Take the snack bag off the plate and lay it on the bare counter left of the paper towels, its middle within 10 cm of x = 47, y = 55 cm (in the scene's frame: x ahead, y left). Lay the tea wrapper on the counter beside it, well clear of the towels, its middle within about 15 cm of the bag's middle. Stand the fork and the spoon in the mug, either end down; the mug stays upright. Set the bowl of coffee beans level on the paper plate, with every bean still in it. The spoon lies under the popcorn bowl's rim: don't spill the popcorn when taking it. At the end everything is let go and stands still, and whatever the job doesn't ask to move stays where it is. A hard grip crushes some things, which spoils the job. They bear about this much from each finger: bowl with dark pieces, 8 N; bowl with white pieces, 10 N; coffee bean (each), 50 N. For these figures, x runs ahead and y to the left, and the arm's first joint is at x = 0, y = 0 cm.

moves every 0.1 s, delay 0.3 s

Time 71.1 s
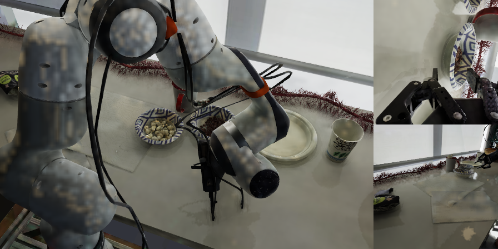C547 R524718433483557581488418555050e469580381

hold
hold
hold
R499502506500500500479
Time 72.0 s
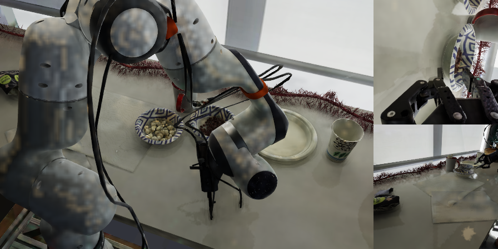C547 R523718434484556582489417554028e469581382

R499516520
R500516519
R501513513
R503510508
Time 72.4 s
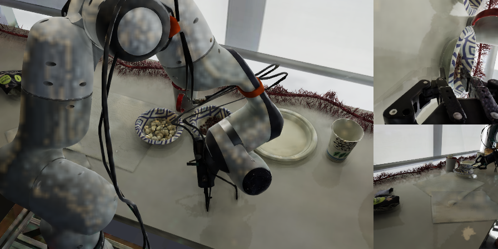C547 R521721440483555582489416553029e470583385

R504507504
R504505503
R504504503
R503504503
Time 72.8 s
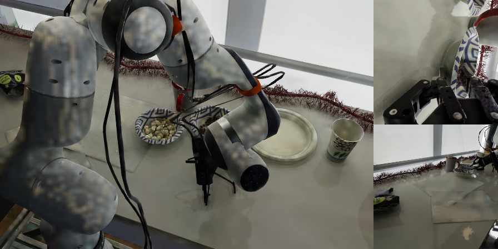C547 R520723443482555582489416554029e470585387

R503504502
R502504501
R501503500
R500503499
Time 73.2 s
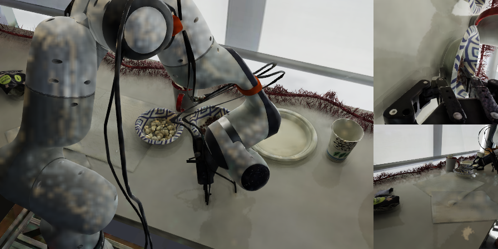C547 R521724443483555581488417554029e470585387

R500503499
R500503498
R500503498
R500503498
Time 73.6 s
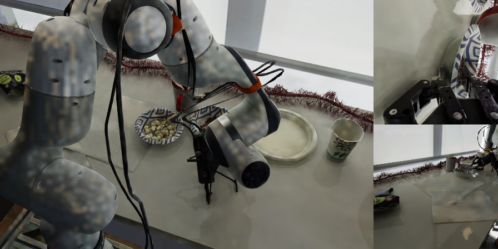C547 R521724444483556581488417554029e470585388

R500503498
R500503498
R500503498
R500503498
R500503498499500500485
R500502498499500500485
R499501499500500500488
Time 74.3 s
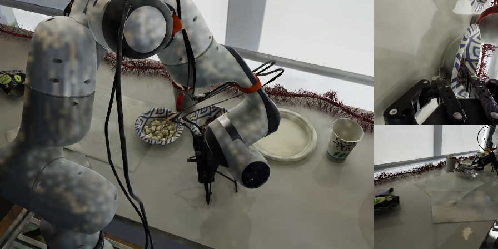C547 R521724444483556581488417555029e470585388

R499497502
R499496502
R499496502
R499496502
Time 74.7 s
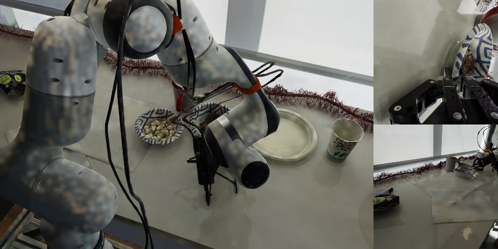C547 R521725443483558580488418556014e470585388

R499496502
R499496502
R499496502
R500496501
R500497501
R500497500
R500489500
R501482499
R502470499
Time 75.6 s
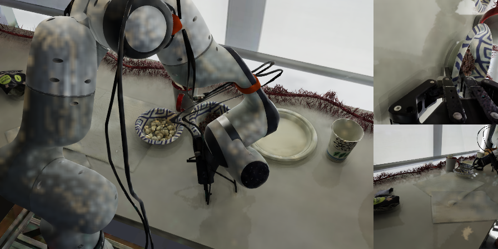C547 R521725443483557580488418556014e469585388

R502460498
R510459494498500501500
R519462490497500501500
R533474486495500500500
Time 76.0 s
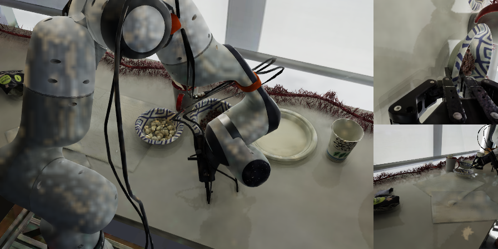C547 R522720445483555582488417554014e469583386

R545485484495500499500
R554495483494500499500
R559501483493500500500
R560506483493499501500
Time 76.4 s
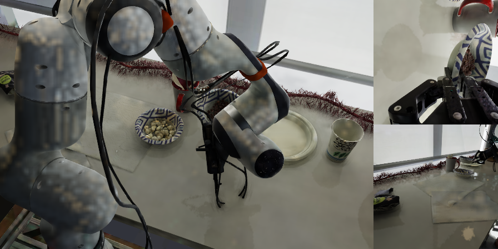C547 R530710443483556581488417554014e468580381

R561508485494498501500
R560509485494498501500
R560510485494498501500
R560510485493498502500
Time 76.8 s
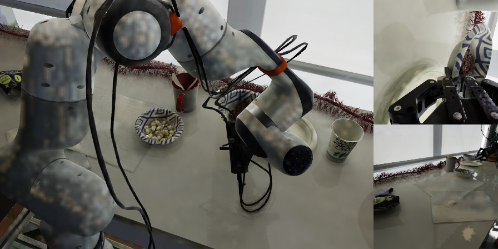C547 R547708438486559580487419557014e473583381

R560510486493497502500
R549518488494497502500
R538525491495497502500
R523530494496498502500
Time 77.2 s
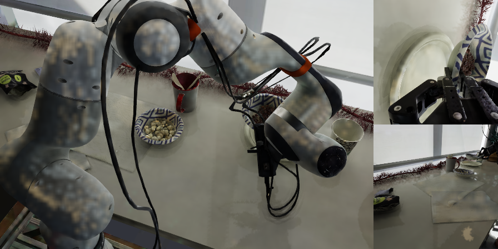C547 R564708435487562578487421560014e481590384

R512530497497498502500
R507521499498498502500
R505511500
R506504500
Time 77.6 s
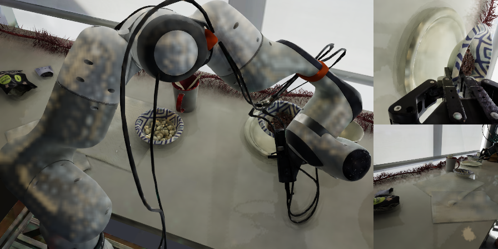C547 R573714432486564575486423563014e487597386

R506500500
R505499499
R504500499
R503501498
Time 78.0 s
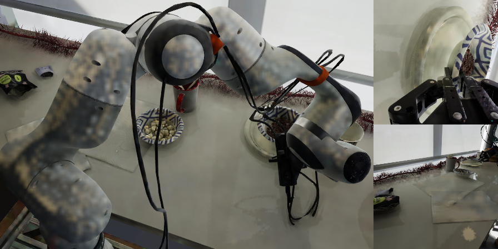C547 R573717433484565574486424563014e489600387

R502502498
R500502499
R499502500
hold
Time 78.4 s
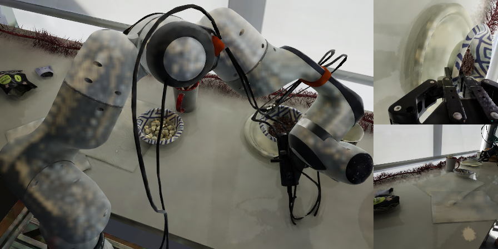C547 R574717432485564575486423562014e490600387

hold
hold
hold
hold
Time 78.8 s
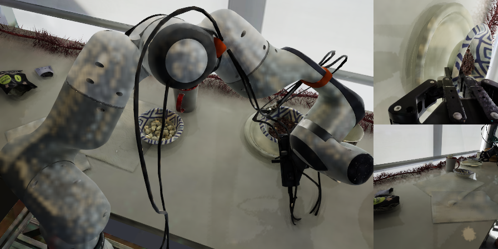C547 R574717433484564575486423563014e490601387

R500506499
R500512499
R500516499
R501518500
R502514501
R504508501
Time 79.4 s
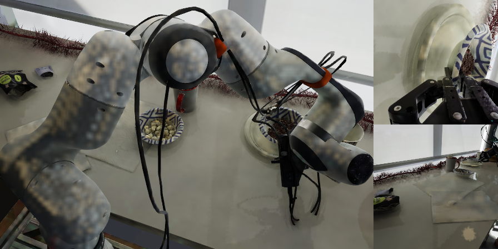C547 R573719432483565574487424563014e491602387

R505504502
R506501502501501497500
R505500502501501497500
R505500501501501497500
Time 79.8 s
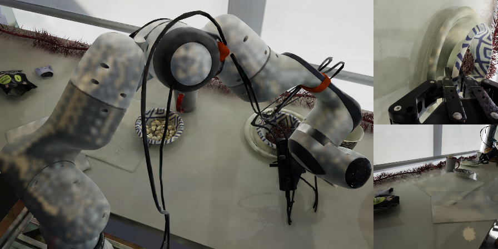C547 R573723432482565573488424564014e492603387

R504500501501501497500
R504501501
R502501500
hold
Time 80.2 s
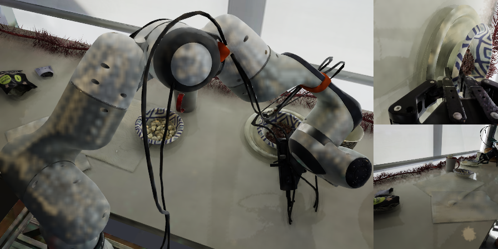C547 R573722432482565574487424564014e492603387

hold
hold
hold
hold
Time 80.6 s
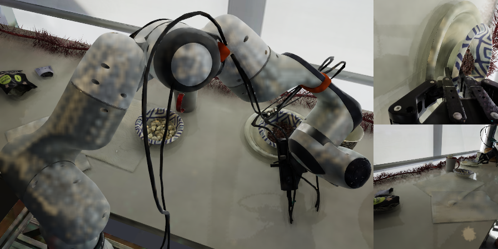C547 R574722432484565574486424564014e492603387

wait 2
R499499500500500500509
R500499500500500500509
R500499500500500500507
hold
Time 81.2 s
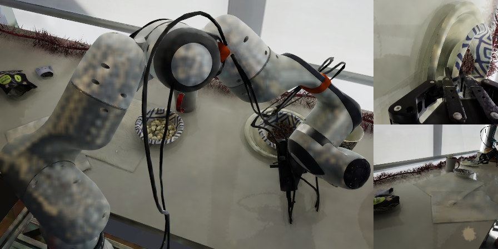C547 R574723432484565574486424564016e492603387

hold
hold
hold
hold
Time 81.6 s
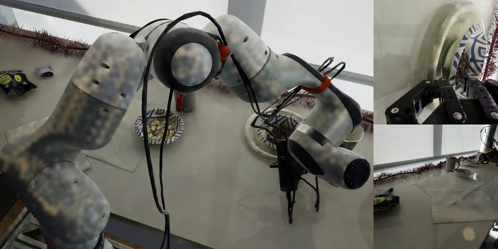C547 R574723432484565574486424564023e492603387

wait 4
R501495495
R502490490
R503484483
R503480477
R501476475
R498474475
R495464477501498503500
R494456479501498503500
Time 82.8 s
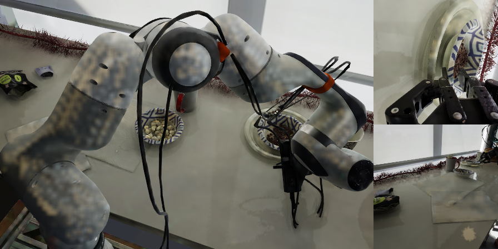C547 R577719428487566574486425564023e492601385

R493452481500498504500
R493452483500499504500
R492461487500499505500
R490471490500500505500
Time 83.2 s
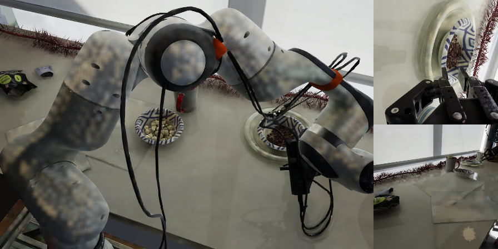C547 R579709422487565575484424563023e490596381

R489485493499499505500
R489494495499499505500
R490498496499499505500
R491499497499499505500
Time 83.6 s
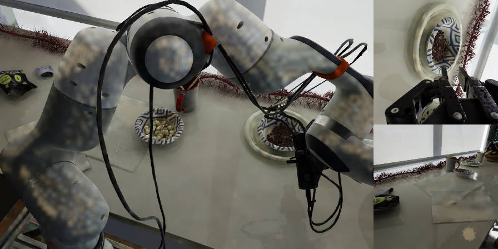C547 R579698419488565575484424563023e487591378

R491499497499499505500
R492498497499499505500
R494498497499499504500
R497498498
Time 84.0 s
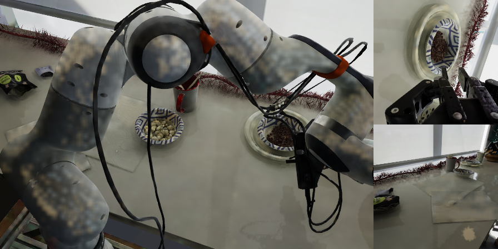C547 R578698419487564575484424563023e487590377

hold
hold
hold
hold
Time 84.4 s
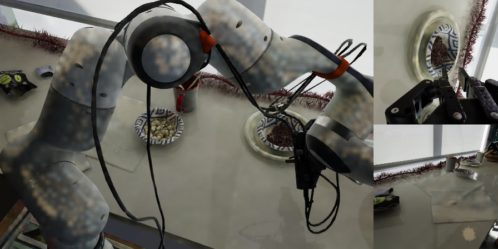C547 R577698418484564575487423563023e487590377

hold
hold
hold
hold
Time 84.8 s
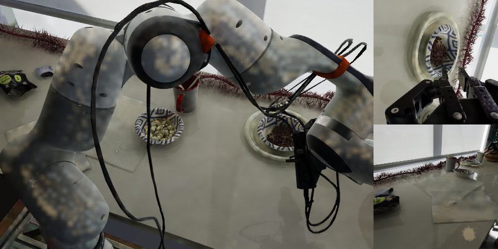C547 R577698418484564575487423563023e487590377

hold
hold
hold
hold
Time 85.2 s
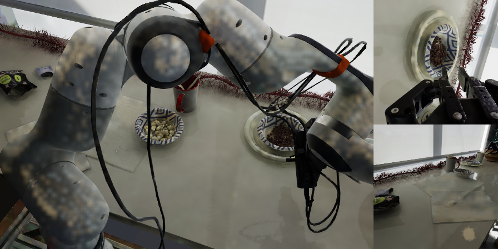C547 R577698418484564575487423563023e487590377

hold
hold
hold
hold
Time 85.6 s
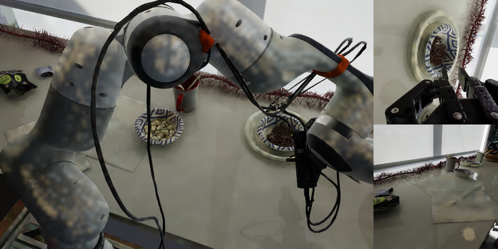C547 R577697418484564575487423563023e487590377

hold
hold
hold
hold
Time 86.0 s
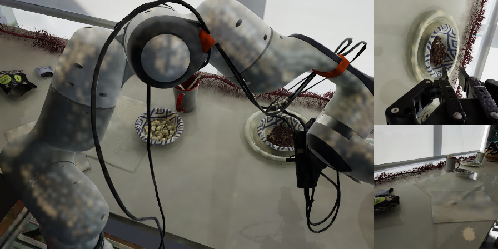C547 R577697418484564575487423563023e487590377

done
